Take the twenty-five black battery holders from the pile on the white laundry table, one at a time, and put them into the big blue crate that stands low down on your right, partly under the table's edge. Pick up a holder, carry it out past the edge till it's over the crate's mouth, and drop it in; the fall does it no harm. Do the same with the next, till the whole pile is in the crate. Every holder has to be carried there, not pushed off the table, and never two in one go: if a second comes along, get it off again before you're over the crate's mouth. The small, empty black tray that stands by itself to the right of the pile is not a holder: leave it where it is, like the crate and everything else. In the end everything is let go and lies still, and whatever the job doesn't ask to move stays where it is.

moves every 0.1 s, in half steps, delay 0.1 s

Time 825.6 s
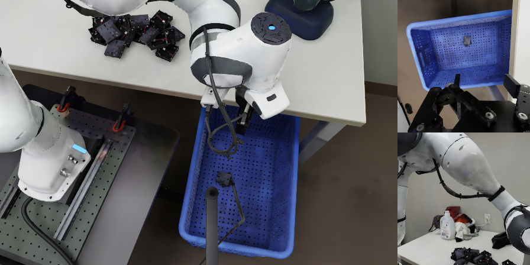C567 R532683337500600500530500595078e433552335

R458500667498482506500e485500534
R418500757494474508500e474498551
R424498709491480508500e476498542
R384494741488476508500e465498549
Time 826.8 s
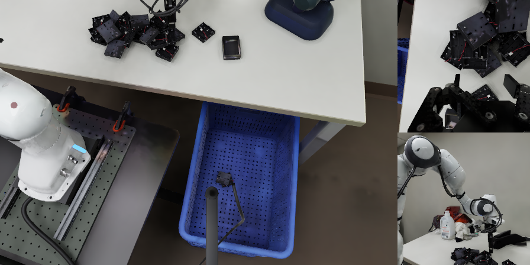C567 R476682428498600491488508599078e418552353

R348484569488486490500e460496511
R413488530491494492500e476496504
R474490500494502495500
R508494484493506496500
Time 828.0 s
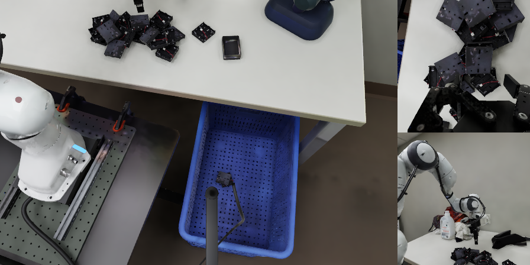C567 R454680439503599485481515597078e412551355

hold
hold
hold
hold
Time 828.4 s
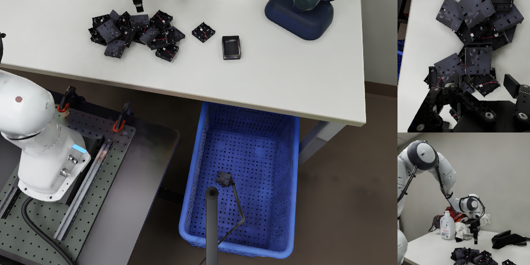C567 R453680439503599485481515597078e412551355

hold
hold
R498528496500500503500
R494550495498500506500
R494560495499500507500
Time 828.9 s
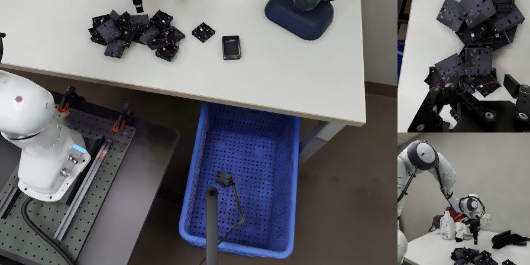C567 R453681437503599484481516597078e413552355

R496568502501500506500
R498566509503500505500
R500560510505500507500
R501552511505500507500
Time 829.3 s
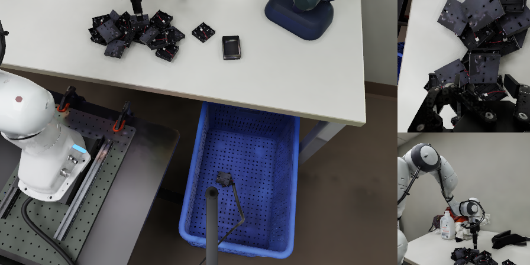C567 R452689436502598482481518597078e414553358

R501542511505500507500
R501538511505500507500
R503532513506498505500
R503532513506498505500
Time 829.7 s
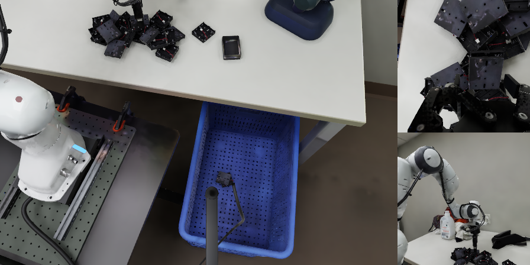C567 R452693435501598482481518597078e415554360

R501532511506498505500
R502532510506498505500
R502528510506498505500
R504522511506498505500
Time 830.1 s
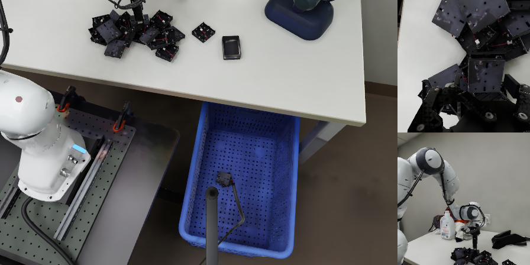C567 R452695435501598482481518597078e415555361

R503518513505498504500
R504516514505498504500
R504514514505498504500
R504514514505498504500
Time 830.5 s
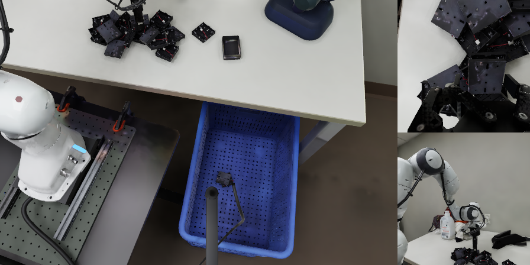C567 R452695435501598482481517597078e415555362

R504514511503498505500
R504510508
R502506507
R501500508
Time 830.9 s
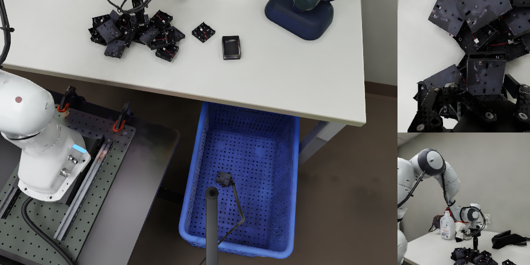C567 R453698436499599484480516597078e416556363

R496498507
R496498505
hold
hold
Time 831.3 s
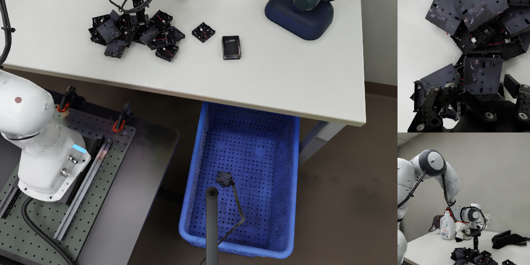C567 R452697437499599484480515597078e416556363

hold
hold
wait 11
R500498500501502498460
R500498500501502498460
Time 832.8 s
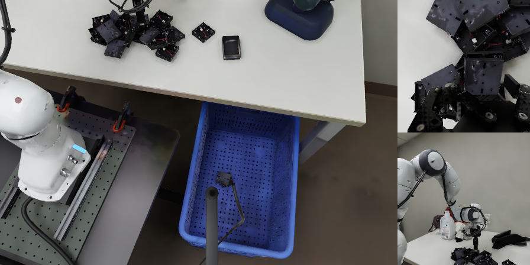C567 R452698437499599484480515597076e416556363

R500498500501502498460
R500498500501502498460
R500498500500502500460
R500498500500502500460
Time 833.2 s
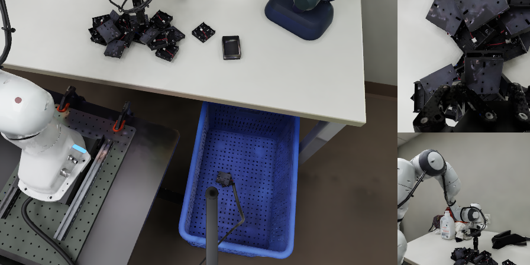C567 R452698437499599484480515597059e416556363

R500452503500502500460
R500406503
R500390503
R499390502
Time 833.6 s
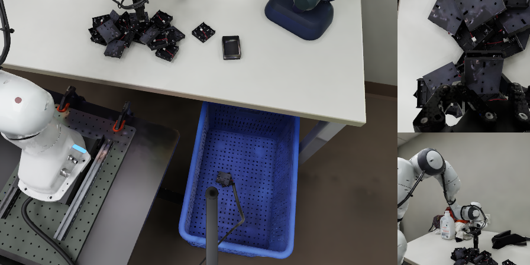C567 R453693437499599484480516597059e416555361

R494424498
R493460496
R493486496
R493500496
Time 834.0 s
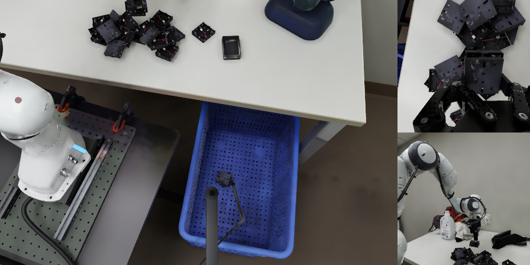C567 R453681438499599485481515597059e413552355

R493502496
R493500496
R494500498
R497500497
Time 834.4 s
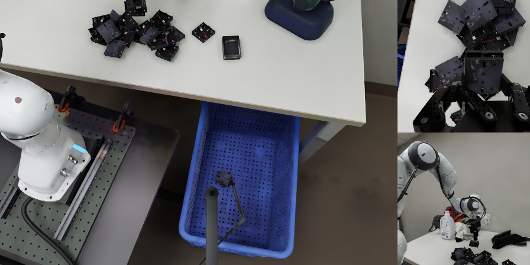C567 R453681437499599484481515597059e413551355

hold
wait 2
R550500508506510499490e515508510
R670500520513536497490e552530535
R793500516518558494490e591554557
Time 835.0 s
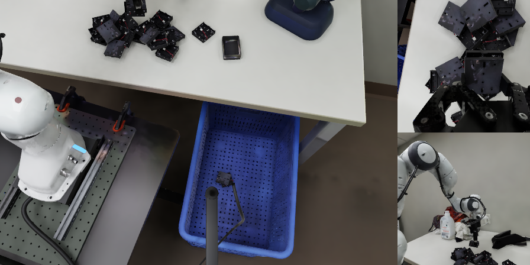C567 R454681437498599485483515597059e414552356

R764506515515550494490e584552556
R744516506512540492490e582556557
R639524513507520495490e553544546
R569520526504508495490
